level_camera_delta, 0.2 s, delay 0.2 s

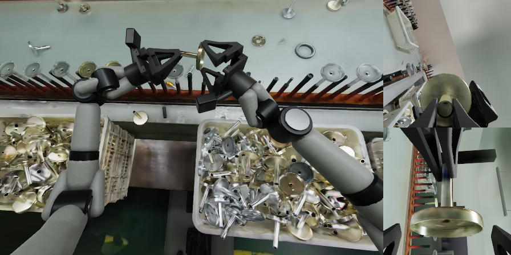R 13 332 282, -68 3 73, 4 -100 7, 83. L -60 333 299, 93 -17 33, -7 -95 -31, 13. Base. Camera 651, -6 95 30, 100 7 0

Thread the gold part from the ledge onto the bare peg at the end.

R493495502501500500498 L500500500500500500487 B500500500
